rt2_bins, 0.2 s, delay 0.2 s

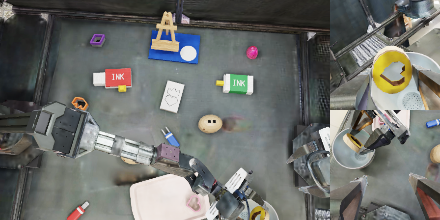R -77 -287 266, -23 54 -81, 92 40 1, 56. L -180 -231 152, -48 -83 -28, -80 54 -26, 52. Camera -149 16 1015, 25 1 -97, 7 -100 1

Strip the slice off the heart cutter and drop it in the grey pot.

0 128 128 128 128 128 128 32 129 129 127 128 128 129 215
